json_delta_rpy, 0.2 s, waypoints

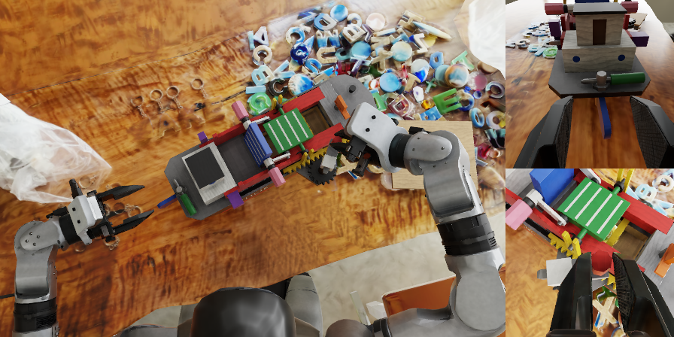R 326 -131 161, 32 67 -67, 91 -42 1, 14. L 226 187 106, 44 -87 -21, -89 -45 -2, 40. Camera 117 -2 846, 23 1 -97, 4 -100 0

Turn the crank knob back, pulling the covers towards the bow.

{"right": {"position": {"x": -2.6, "y": -3.1, "z": -0.9}, "rotation": {"roll": -0.4, "pitch": 0.3, "yaw": 0.0}, "grip": 0.00}, "left": {"position": {"x": 0.0, "y": -0.2, "z": 0.0}, "rotation": {"roll": -0.1, "pitch": -0.1, "yaw": 0.0}}}
